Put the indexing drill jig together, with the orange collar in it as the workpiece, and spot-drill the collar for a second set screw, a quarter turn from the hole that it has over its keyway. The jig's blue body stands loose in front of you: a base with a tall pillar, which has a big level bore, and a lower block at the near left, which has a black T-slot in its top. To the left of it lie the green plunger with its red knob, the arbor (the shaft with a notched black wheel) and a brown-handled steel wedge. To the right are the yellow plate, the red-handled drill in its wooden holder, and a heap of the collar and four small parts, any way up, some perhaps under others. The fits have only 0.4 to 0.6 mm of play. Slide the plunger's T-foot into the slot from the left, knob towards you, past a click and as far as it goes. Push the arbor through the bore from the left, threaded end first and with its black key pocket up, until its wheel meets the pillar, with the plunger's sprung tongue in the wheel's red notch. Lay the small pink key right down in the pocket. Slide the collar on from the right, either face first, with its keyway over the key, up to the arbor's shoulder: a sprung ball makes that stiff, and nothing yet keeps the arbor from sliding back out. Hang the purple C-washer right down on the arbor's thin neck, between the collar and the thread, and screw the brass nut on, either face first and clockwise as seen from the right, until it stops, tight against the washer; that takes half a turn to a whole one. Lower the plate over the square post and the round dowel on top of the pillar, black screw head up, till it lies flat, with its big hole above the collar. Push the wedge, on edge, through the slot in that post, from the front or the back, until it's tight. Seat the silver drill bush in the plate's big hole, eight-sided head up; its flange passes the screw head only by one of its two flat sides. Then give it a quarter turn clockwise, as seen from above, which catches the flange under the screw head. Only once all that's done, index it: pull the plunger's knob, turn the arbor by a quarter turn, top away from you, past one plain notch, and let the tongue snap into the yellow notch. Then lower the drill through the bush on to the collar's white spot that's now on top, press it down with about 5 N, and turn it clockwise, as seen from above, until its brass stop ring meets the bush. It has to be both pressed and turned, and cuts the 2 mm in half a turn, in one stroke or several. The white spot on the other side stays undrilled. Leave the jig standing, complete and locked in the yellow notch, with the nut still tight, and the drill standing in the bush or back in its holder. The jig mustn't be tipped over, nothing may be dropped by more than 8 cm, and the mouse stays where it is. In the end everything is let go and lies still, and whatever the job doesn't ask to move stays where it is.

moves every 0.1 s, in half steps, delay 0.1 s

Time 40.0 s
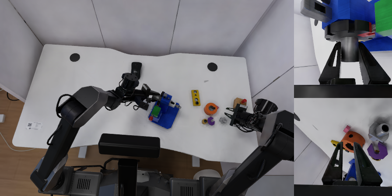C568 R596724325472579554473548416018 L513716339586549514470572437026

R497510503
R498506498
hold
hold
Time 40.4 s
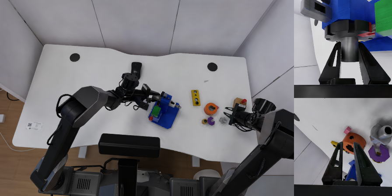C568 R595725326472579554473548416018 L513716339586549514470572437026

hold
R492498502490510502540
R487492505482518504540 L500498500
R477486509479520505540
R476482511476524503525
